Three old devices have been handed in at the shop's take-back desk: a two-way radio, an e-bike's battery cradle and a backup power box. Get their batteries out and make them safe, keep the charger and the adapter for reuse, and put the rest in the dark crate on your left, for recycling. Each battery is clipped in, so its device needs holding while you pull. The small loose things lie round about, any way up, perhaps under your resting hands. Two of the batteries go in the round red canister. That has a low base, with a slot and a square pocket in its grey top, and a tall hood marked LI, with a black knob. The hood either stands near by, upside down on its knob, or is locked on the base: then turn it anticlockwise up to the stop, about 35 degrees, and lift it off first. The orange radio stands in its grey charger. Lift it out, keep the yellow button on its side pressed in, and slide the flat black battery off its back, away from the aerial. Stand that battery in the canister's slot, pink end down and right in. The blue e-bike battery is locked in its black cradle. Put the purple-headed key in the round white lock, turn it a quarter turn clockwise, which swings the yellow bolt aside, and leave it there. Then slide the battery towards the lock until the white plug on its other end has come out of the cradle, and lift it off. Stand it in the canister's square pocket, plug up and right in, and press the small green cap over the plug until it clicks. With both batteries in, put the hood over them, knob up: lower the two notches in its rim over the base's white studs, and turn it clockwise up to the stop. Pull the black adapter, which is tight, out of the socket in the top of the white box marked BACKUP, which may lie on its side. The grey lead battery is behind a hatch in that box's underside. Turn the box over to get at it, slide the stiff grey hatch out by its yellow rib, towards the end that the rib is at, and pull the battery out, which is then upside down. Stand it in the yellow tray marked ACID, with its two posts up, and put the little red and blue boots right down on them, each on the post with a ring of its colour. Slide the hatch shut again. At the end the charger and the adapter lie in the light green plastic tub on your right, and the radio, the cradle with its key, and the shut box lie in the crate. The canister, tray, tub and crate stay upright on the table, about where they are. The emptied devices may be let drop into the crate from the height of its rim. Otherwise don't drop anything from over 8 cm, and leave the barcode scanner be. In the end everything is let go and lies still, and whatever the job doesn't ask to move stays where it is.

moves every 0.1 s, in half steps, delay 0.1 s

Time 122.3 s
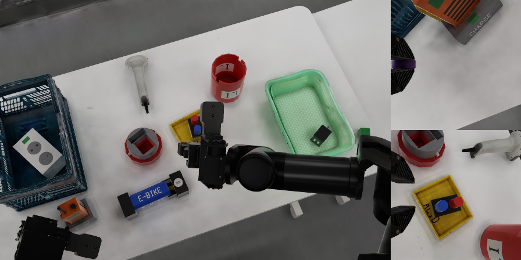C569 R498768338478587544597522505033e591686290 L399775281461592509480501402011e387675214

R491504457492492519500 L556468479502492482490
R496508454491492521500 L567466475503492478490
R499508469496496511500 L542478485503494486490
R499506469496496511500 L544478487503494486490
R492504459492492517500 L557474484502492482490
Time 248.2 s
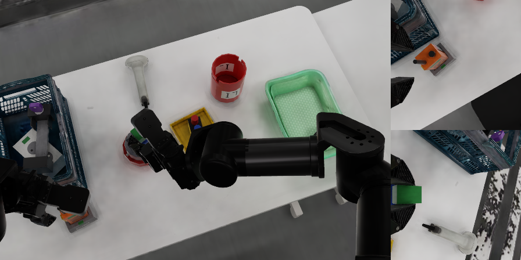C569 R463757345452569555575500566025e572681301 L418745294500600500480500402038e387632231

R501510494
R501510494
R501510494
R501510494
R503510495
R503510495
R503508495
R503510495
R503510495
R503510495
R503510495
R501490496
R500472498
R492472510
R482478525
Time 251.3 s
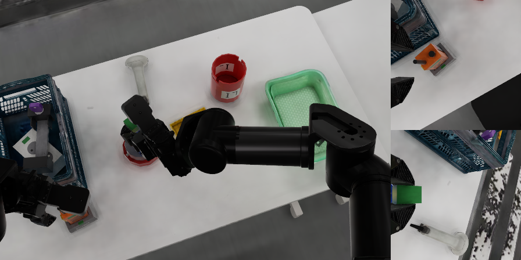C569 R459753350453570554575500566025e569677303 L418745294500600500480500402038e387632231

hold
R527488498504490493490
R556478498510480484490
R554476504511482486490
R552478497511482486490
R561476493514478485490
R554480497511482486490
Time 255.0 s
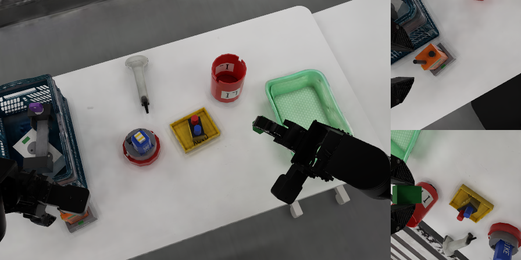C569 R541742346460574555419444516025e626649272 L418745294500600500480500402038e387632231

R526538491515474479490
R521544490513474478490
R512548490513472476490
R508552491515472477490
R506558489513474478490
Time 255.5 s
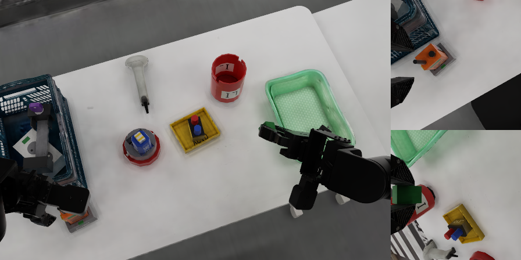C569 R545751346461573557409461487025e624650275 L418745294500600500480500402038e387632231

R503562488513474478490e483524523
R500562490515472479490e481530522
R500564492515472479490
R500562492515472477490
R500562490513474476490
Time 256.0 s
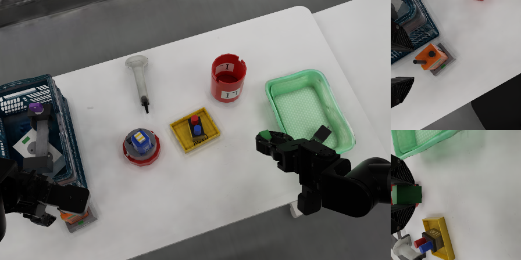C569 R544765346461572558410483460025e618656282 L418745294500600500480500402038e387632231

R502564490513474476490
R502570492512478482490
R504578491509482486490
R506556489502490490490
R508542491
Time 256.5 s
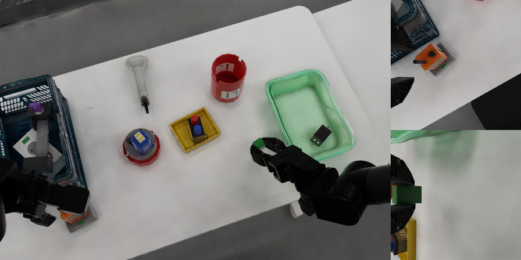C569 R544780345461571558417500445025e611663288 L418745294500600500480500402038e387632231

R505538495e488528499
R502534492e491528496
R501524494
R499512496500500500514
R501506496500500500514
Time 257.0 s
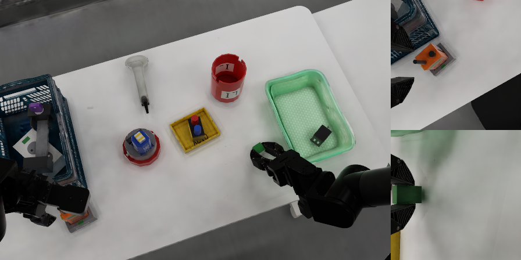C569 R544786345462572558417500445026e608667289 L418745294500600500480500402038e387632231

R501504496500500500512
R501504496500500500506
R501504494
R501504494
R501502496
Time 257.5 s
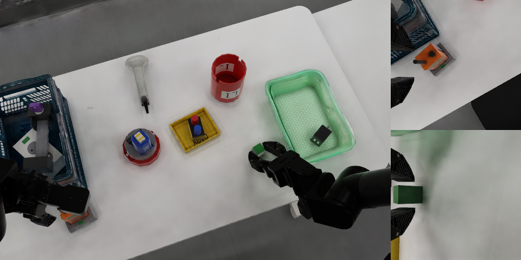C569 R544786345462572559417501445038e609667288 L418745294500600500480500402038e387632231

hold
R509486486
R518468473
R524460466
R521458468
R512476480
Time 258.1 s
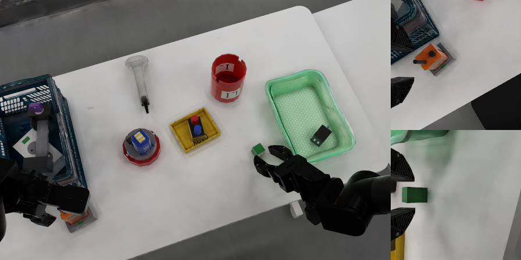C569 R548779339462572558417501445038e614664285 L418745294500600500480500402038e387632231

R503492495
hold
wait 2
R496488501500516500509
R491478502500532500509
R480472500500536502507
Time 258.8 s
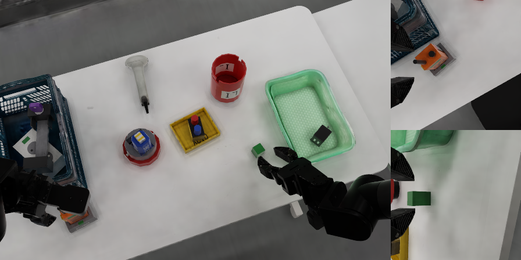C569 R549776339470572563410502456044e615662284 L418745294500600500480500402038e387632231

R478476497500536502500
R480480498500538502500
R480482498499538504500
R482484498499536504500
R484488499500536502500
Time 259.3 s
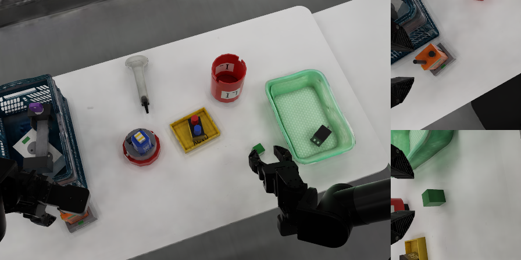C569 R546771339493571570401501489046e609667288 L418745294500600500480500402038e387632231

R482492498500538502500
R480496498500538502500e459546512
R484500501500538502500e458548507
R487502501500540502500
R487502501500540500500
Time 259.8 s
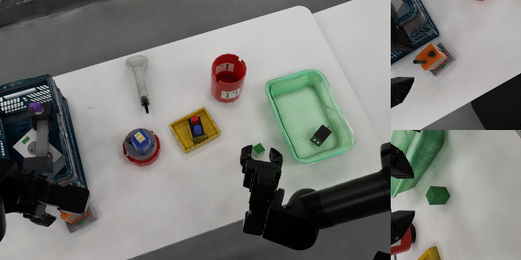C569 R543769339518571568403501524046e599677291 L418745294500600500480500402038e387632231

R485504501502538500500
R487510503502538500500
R489514502500538500500
R489514504500540502500
R489516504502540502500
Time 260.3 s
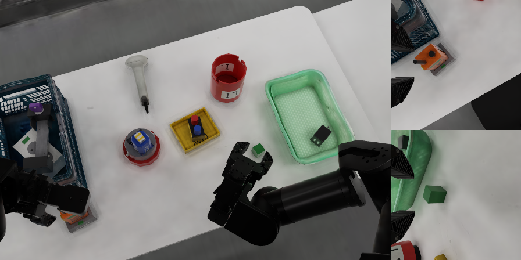C569 R540771339540571558417501556046e584686293 L418745294500600500480500402038e387632231

R489520502502538500500
R492520500500532500500
R496516501500524500500
R498514502500522500500
R496516499500522500500
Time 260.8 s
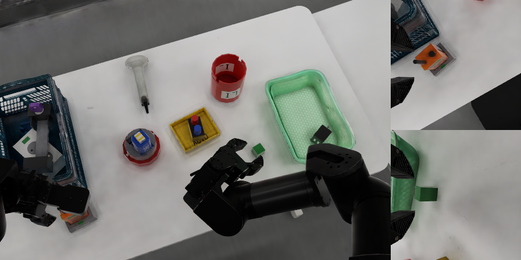C569 R538775340553571546435500576046e570692293 L418745294500600500480500402038e387632231

R496514501500522500500
R498514502500520500500
R500508500500512500500
Re487496505
Re492494507
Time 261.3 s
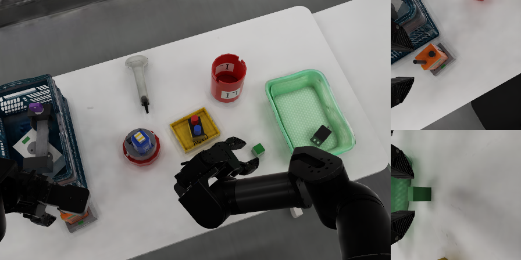C569 R537778339559571538445501584046e564694292 L418745294500600500480500402038e387632231

R499498504
R498498502
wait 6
R512514511502502500500
R522524519502504500500
R529528517500506498500
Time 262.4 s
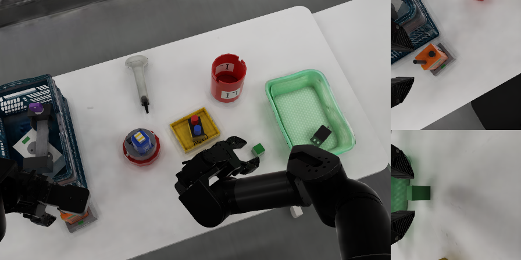C569 R539780342559571539445499584046e563694292 L418745294500600500480500402038e387632231

R520520511
R515518507
R513516505e493498503
R514514503e493496505
R510508508
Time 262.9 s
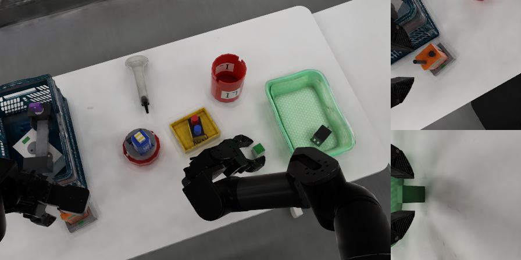C569 R543784344559571538447500585046e563695291 L418745294500600500480500402038e387632231

R510510508
R511512504
R510514502
R506508499
R504504499498502500460
